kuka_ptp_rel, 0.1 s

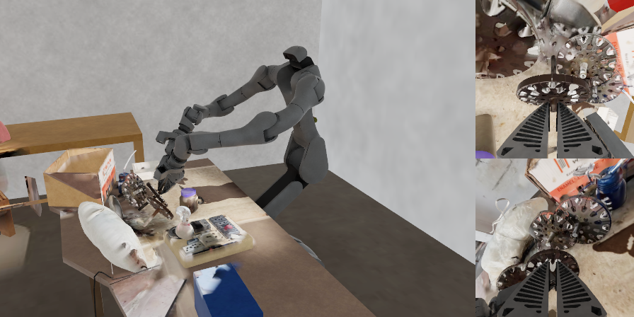R joints -29 -40 -53 -103 125 -5 -57, 524 -36 132, 61 31 -73, -31 -75 -58, 11. L joints 7 31 71 -57 -155 37 46, 514 18 84, 24 -53 -81, 43 -70 58, 13. Base. Camera 824 1754 868, -34 -88 -34, -93 36 0

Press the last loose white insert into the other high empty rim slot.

R: PTP_REL {A1 0.50, A2 0.24, A3 -0.15, A4 1.27, A5 0.45, A6 -0.83, A7 0.50}
R: GRIP(7.5)
L: GRIP(0.0)
